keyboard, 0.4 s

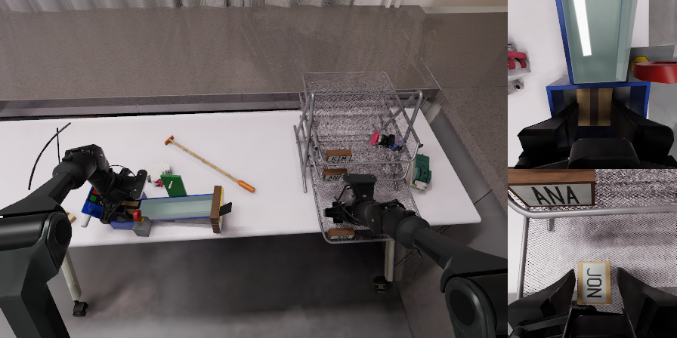R 261 715 371, -2 86 52, 100 0 4, 57. L -341 747 389, 10 100 -1, -9 0 -100, 42. Camera 773, 1 82 58, 100 -1 0

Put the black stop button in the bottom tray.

R> r3 s1 L> x7
